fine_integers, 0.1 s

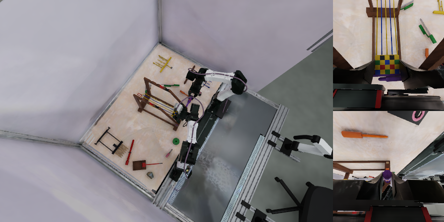R 205 -200 108, -4 31 -95, -100 -8 2, 24. L 240 -18 114, 85 2 -52, 4 -100 4, 72. Camera 128 300 1298, 15 -24 -96, -84 -54 1
20504,-19980,10774,-21468,19793,3581,2385,23985,-1792,11422,27260,829,15341,7217

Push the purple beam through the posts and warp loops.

20413,-19148,10773,-21415,19748,3531,0,23985,-1791,11426,27262,839,15343,3114
